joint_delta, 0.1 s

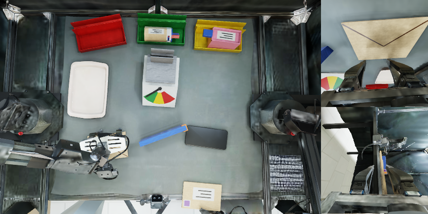R joints 77 65 -13 -78 101 54, -356 -174 -4, 50 87 2, -1 -2 100, 35. L joints -23 9 36 18 55 47, -58 182 13, 28 4 -96, -11 99 1, 66. Camera -10 -1 705, 7 -2 -100, 0 -100 2

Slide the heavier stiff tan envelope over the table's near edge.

R492478529506494510499 L448527450473534435501
